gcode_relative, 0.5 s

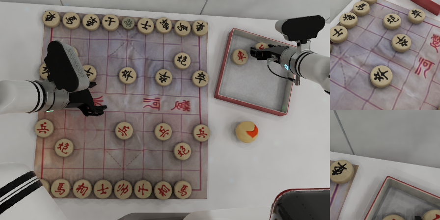R 469 -165 38, 49 9 -87, 18 -98 -1, 45. L 322 286 77, 19 -42 -88, -90 -43 1, 57. Camera 153 209 870, 17 -11 -98, -1 -99 11

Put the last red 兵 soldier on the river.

T1 G91 G1 X-0.8 Y-0.6 Z24.4 A0.0 B0.0 C0.0 S38.2
T2 G91 G1 X0.0 Y0.0 Z0.0 A0.0 B0.0 C0.0 S57.9
